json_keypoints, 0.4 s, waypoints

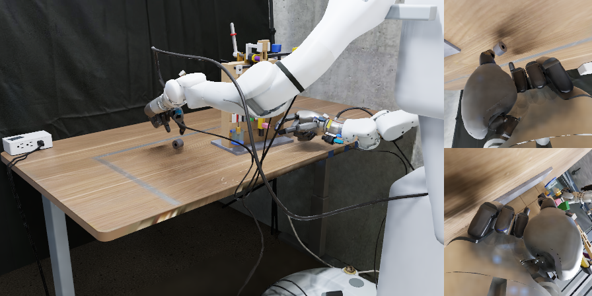R 416 2 64, 46 70 -54, -84 55 0, 29, tips -81 -144 223, -78 -180 224, -38 -138 130, -17 -140 127, 0 -149 119. L 645 270 67, 6 -26 -97, 98 22 0, 44, tips -60 143 220, -59 199 221, -22 149 125, -2 151 121, 15 158 110. Camera -520 1135 496, 69 -64 -32, -68 -73 0
{"right": {"points": [359.9, -82.2, 128.3, 436.2, -11.2, 64.0, 395.2, 15.8, 63.9], "thumb": [-80.8, -143.6, 223.2], "index": [-77.5, -180.0, 223.9], "middle": [-38.4, -137.5, 129.9], "ring": [-16.9, -139.7, 127.3], "little": [0.0, -149.0, 118.5]}, "left": {"points": [638.2, 300.4, 182.7, 676.8, 276.9, 66.9, 613.9, 262.6, 66.8], "thumb": [-59.5, 143.4, 220.1], "index": [-59.4, 198.6, 221.1], "middle": [-22.2, 148.7, 125.2], "ring": [-1.8, 150.8, 121.5], "little": [14.9, 158.3, 110.5]}}

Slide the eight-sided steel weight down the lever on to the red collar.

{"right": {"points": [360.0, -81.3, 128.0, 436.9, -10.7, 63.6, 394.1, 17.3, 63.5], "thumb": [-80.4, -144.4, 223.0], "index": [-77.2, -179.2, 223.7]}, "left": {"points": [647.3, 282.1, 128.2, 687.1, 258.6, 12.4, 621.3, 243.0, 12.7], "thumb": [-59.5, 143.6, 220.1], "index": [-59.3, 198.4, 221.1], "little": [14.9, 158.4, 110.4]}}
